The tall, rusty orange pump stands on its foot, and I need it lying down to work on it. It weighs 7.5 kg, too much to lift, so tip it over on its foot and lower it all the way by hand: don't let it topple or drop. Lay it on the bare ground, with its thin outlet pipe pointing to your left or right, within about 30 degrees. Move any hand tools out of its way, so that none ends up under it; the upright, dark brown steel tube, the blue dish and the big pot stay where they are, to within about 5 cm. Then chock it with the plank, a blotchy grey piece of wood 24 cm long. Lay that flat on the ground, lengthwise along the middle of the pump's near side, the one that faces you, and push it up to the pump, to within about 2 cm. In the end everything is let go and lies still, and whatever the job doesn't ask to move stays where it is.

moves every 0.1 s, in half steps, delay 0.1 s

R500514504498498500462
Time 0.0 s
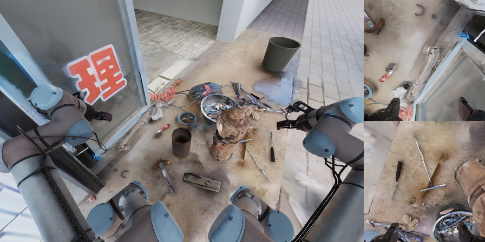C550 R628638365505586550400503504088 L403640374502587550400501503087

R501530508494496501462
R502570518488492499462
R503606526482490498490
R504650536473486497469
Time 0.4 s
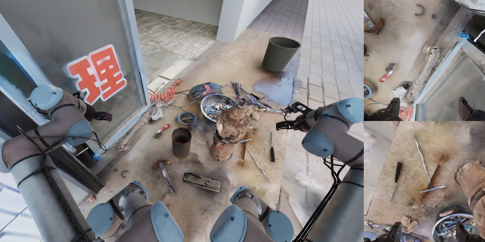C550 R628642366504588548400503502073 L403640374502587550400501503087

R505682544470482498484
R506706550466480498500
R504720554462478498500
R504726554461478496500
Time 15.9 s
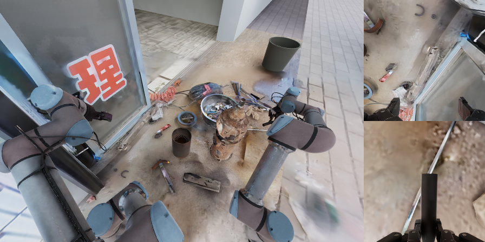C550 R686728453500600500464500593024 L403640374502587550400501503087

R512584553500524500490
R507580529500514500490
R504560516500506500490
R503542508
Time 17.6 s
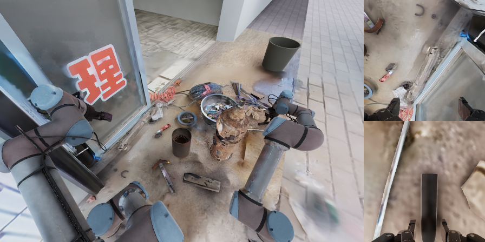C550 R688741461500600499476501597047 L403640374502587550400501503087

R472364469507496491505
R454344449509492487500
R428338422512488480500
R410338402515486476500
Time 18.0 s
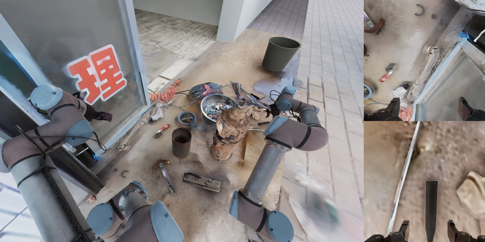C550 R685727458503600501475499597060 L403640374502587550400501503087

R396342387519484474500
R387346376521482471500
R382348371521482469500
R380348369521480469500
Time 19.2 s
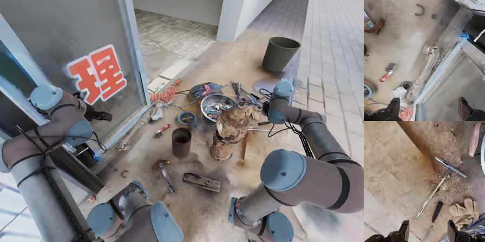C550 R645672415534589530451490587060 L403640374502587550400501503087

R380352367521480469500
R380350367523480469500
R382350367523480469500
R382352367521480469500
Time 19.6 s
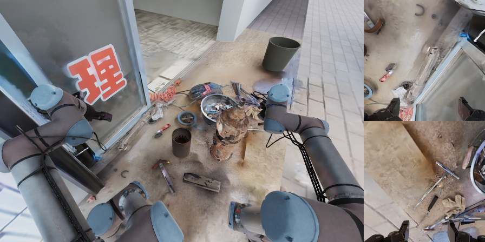C550 R630655400542581540443489582060 L403640374502587550400501503087

R382352367521482469500
R380352367520482467500
R379352365521482469500
R379352365523482469500
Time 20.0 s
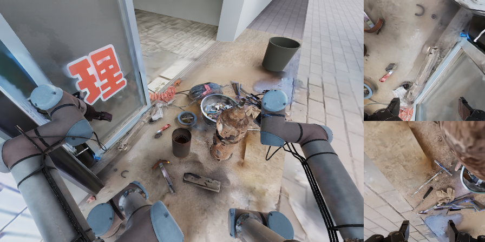C550 R615637384549571550435490576060 L403640374502587550400501503087

R379356375523480469500
R378360383523480469500
R368386421523480469500
R358408454523480469500
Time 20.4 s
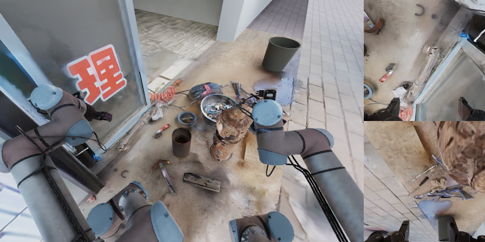C550 R600620370553560560428493570060 L403640374502587550400501503087

R348444506523480469500
R339474549521482469500
R356498575519484474500
R376512589518486478500
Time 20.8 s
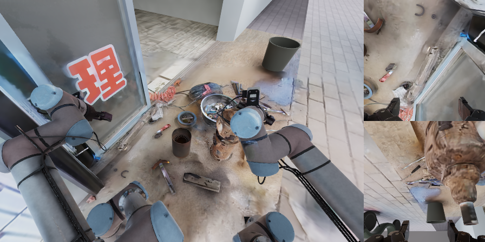C550 R582612369554547569422497563060 L403640374502587550400501503087

R415518580512490482500
R450518568509492489500
R475514545505496493500
R489510527
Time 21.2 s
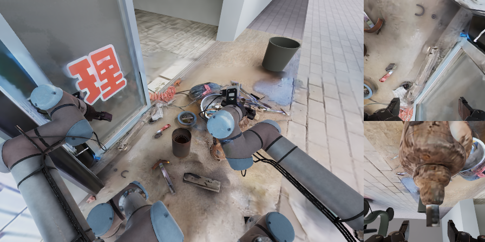C550 R570614379554539575419500559060 L403640374502587550400501503087

R498506514
R501502506
hold
hold
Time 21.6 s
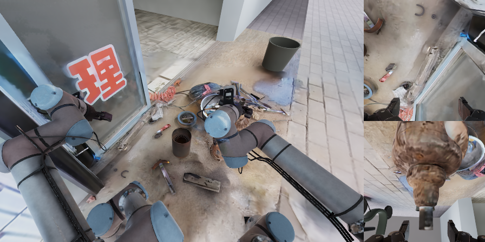C550 R569615381554538575419500558060 L403640374502587550400501503087

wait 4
R505502505
R510506513
R524514529
R534522546
R543528557
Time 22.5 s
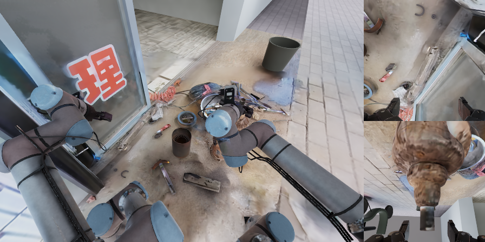C550 R571616383554537575419500559060 L403640374502587550400501503087

R548530565
R543528559
R536524550
R524518535500498500492
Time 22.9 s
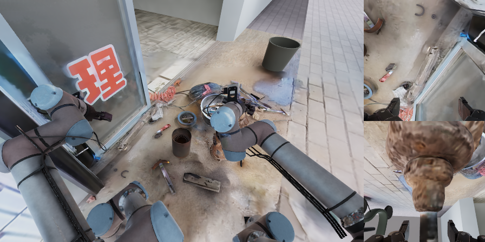C550 R576619390554537575419500559060 L403640374502587550400501503087

R515512522500498500492
R508506513500500500460
R503504508500500500460
R500502504500500500460
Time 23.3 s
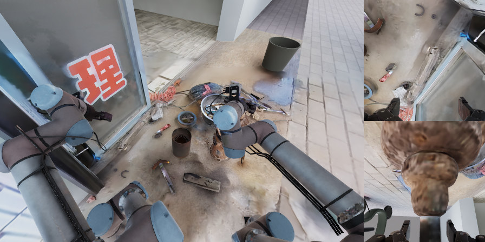C550 R579620393554537575419500558054 L403640374502587550400501503087

R500502502500500500460
R500500500500500500460
R500500500500500500470
R500500500500500500474
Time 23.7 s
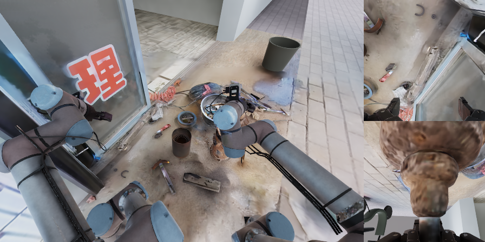C550 R579621393554537575419500558026 L403640374502587550400501503087

R500500500500500500474
R510500501500500502474
R521498504498500504490
R545496507497500510490
R567496508498500514490
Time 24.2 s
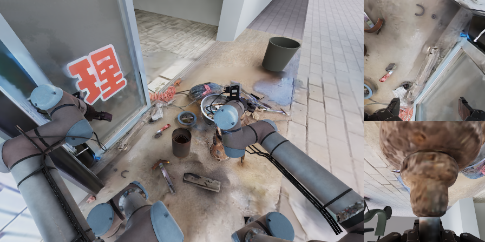C550 R580621394554538575419499558026 L403640374502587550400501503087

R594496511496500521490
R614496515495500527490
R629500517495500529490
R637504518494500533490
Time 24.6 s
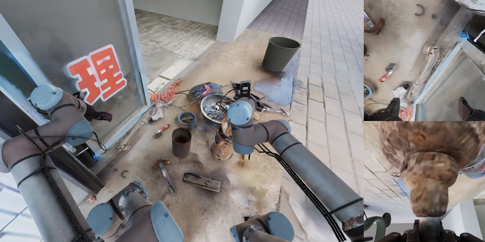C550 R590620396550543575419494558026 L403640374502587550400501503087

R639510518494500533490
R641514518494500533490
R639520518494500533490
R639524518496500533490
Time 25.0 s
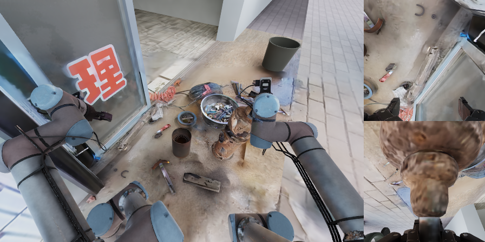C550 R606621399544552574420484558026 L403640374502587550400501503087

R639530518496502533490
R639534516496502535490
R637540516496502535490
R635544516494500535490
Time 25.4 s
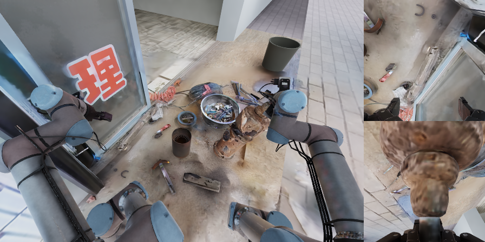C550 R624625401536559572423475559026 L403640374502587550400501503087

R631548517494500535490
R629552519494500535490
R627558519496500535490
R625562518496500535490
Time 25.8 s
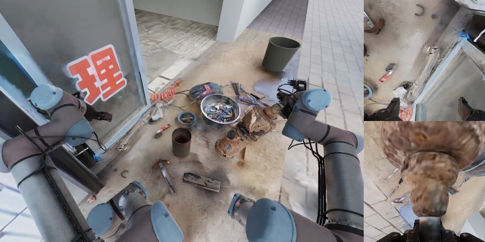C550 R640631404528565571428466560026 L403640374502587550400501503087

R615562517496500533490
R607562516496500531490
R588554514497500525490
R572546512498500520490
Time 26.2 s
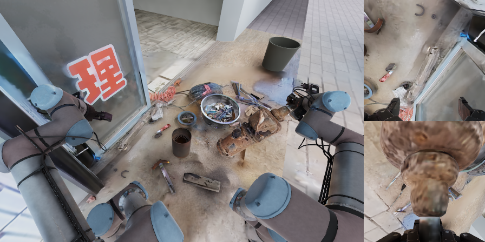C550 R654639406519570569433457561026 L403640374502587550400501503087

R547530509500500514490
R529518505499498510490
R514506502
R504500502
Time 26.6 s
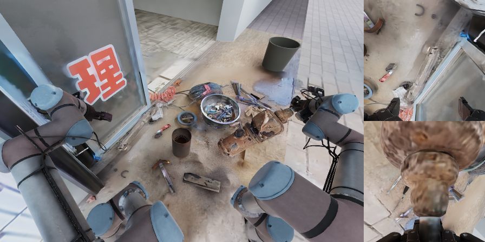C550 R662644407514572568437453562026 L403640374502587550400501503087

hold
R498494500
R496494500
R496494500
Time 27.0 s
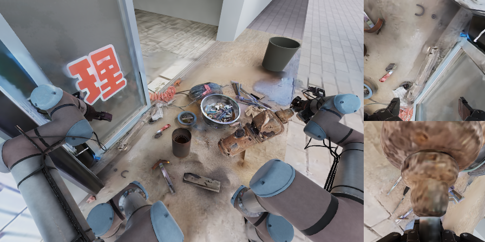C550 R662645407512572568437453561026 L403640374502587550400501503087

R496494500
R504504502500500502490
R513512505500500504490
R533528506499500510490
R550542510498500516490
R566560512497500523490
R578574515495500527490
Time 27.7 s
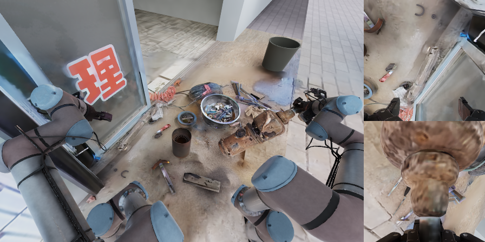C550 R666648408510573568439451562026 L403640374502587550400501503087

R584584516496500531490
R588592516496500531490
R586596516496500533490
R584600516496500533490
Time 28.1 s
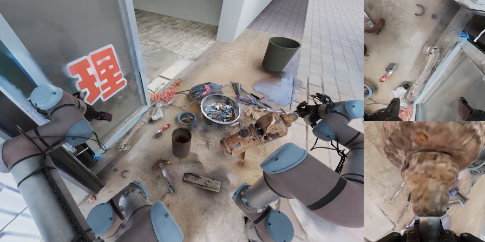C550 R677658409502575566445445563026 L403640374502587550400501503087

R580604515496498533490
R578606515496498533490
R574608513496498533490
R572610514496500533490
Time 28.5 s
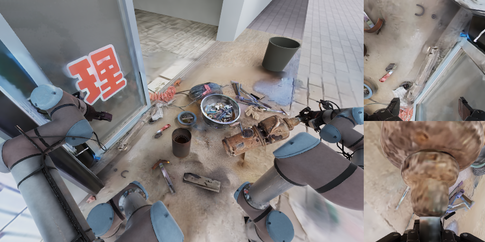C550 R687672411491576565453440564026 L403640374502587550400501503087

R568612514496500533490
R564614515496500533490
R560614513496500533490
R556612514496500533490
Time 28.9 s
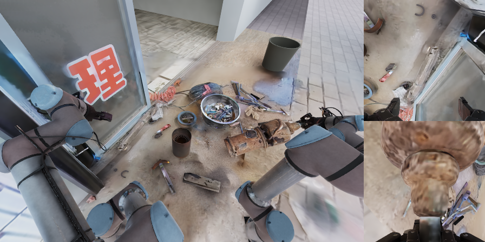C550 R696686412481575563462435566026 L403640374502587550400501503087

R552612512496500533490
R548614513496500533490
R544616511496500533490
R542618511496500533490
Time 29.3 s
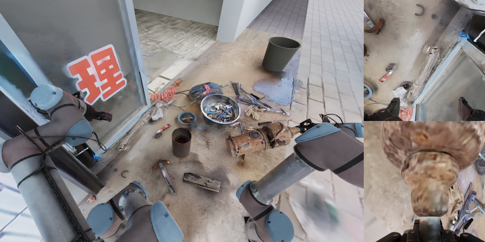C550 R703701413470574561471432568026 L403640374502587550400501503087

R535612510498500530490
R529608509497500529490
R523596507497500527490
R517586506499500522490
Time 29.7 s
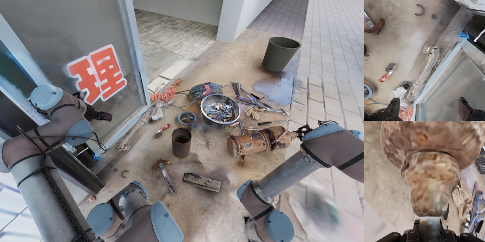C550 R707716414461570560480430569026 L403640374502587550400501503087

R513574507498500520490
R509564505498500518490
R507550505500500514490
R505540505499500512490
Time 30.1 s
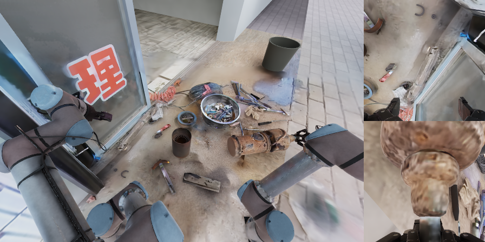C550 R709726414455567559487430570026 L403640374502587550400501503087

R503524506499500508490
R501512506
R500502504
R498496504
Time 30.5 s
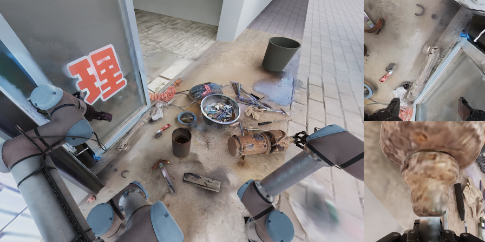C550 R709731414452566558489430570026 L403640374502587550400501503087

R498494504
R498494504
R498494504
R498494504
R500494504502500500539
R500494504502500500539
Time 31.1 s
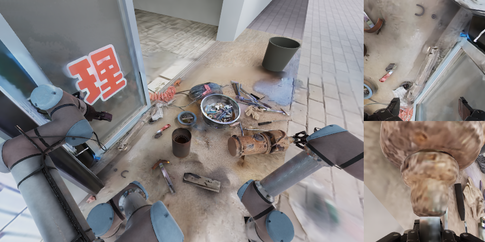C550 R709731414452566558490430570026 L403640374502587550400501503087

R500494504502500500539
R500494504502500500539
R507484495500500500538
R514476484500500500523
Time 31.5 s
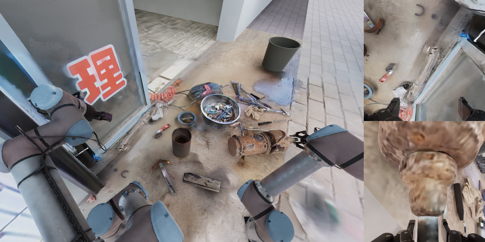C550 R710730415452565559490429570049 L403640374502587550400501503087

R523452459498500500508
R533430438
R523406407496502498522
R510390382492504497523
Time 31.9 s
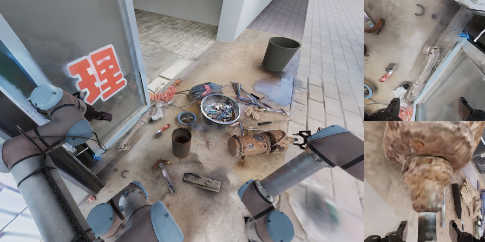C550 R712726410452565559490429570065 L403640374502587550400501503087

R474382364487506495523
R442382352485510494523
R404396354481512492516
R377412361479512490500
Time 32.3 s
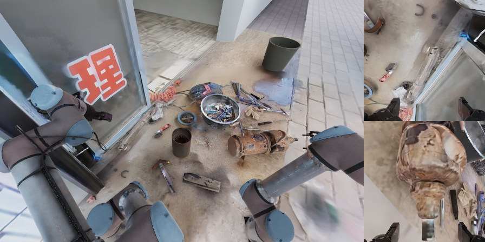C550 R711712395455568557490432573087 L403640374502587550400501503087

R345440379477514491500
R322462394475514491500
R304480408475516489500
R293494418475516489500
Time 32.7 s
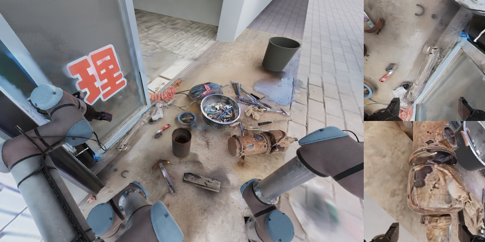C550 R694704380461575553492440579087 L403640374502587550400501503087

R284502425475518489500
R280506427473518489500
R278508429473518489500
R278510429473518489500
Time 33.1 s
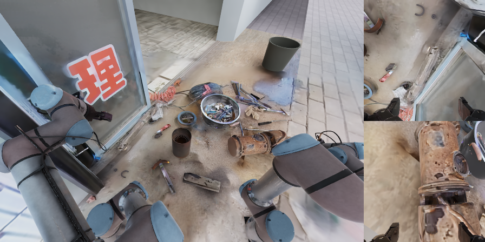C550 R669703371468582547495449586087 L403640374502587550400501503087

R280510429472516487500
R280510429474516487500
R280510429474516487500
R280512427474518487500
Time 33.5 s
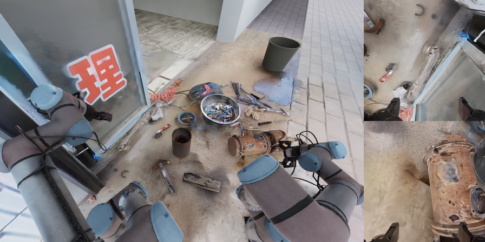C550 R643703363475588539499459591087 L403640374502587550400501503087

R282516429473518489500
R282522429473518489500
R282530431473518489500
R285538433475518489500
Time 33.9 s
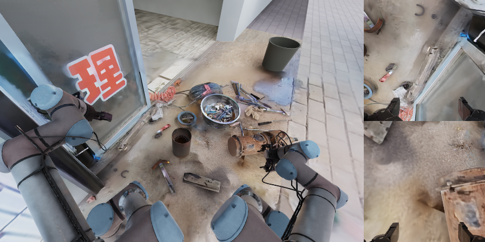C550 R616705355482593531504470595087 L403640374502587550400501503087

R285546437474518487500
R285552439474518487500
R286556441474518487500
R286560441474516487500
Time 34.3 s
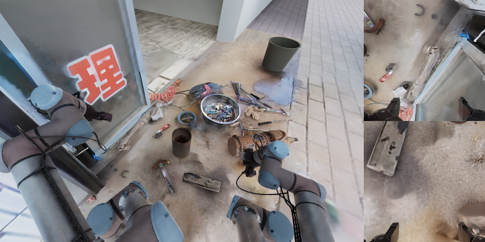C550 R590710348488597521510480598087 L403640374502587550400501503087

R286560441474516487500
R284560441476516487500
R292564444476516487500
R300568445479516488500
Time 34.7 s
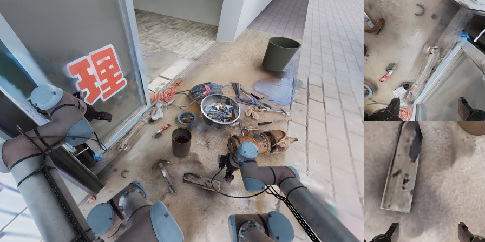C550 R564717341494599510516491598087 L403640374502587550400501503087

R331574453481514490500
R360578460485512492500
R404570473489508493500
R439562481493504495500
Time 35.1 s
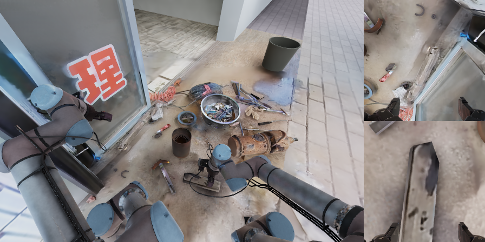C550 R543726336498600502522498598087 L403640374502587550400501503087

R467542490
R483526494
R492514497
R498506498
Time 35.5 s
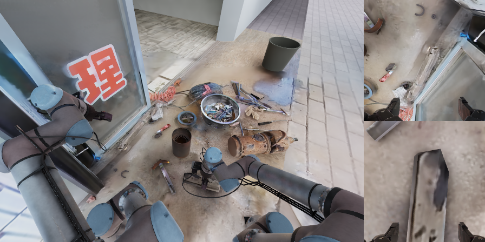C550 R538732334500600500523500597087 L403640374502587550400501503087

hold
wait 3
R500508498500504500500
R502516498500508500500
R502524496500512500500
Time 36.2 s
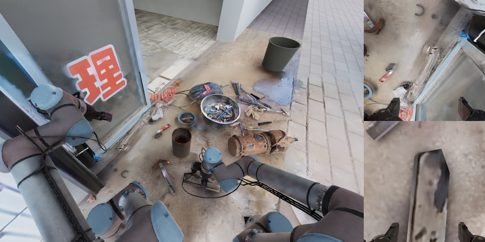C550 R537733334500600500523500597087 L403640374502587550400501503087

R502528496500516500500
R502526496500514500500
R500528498500510500500
R500528498500506500500
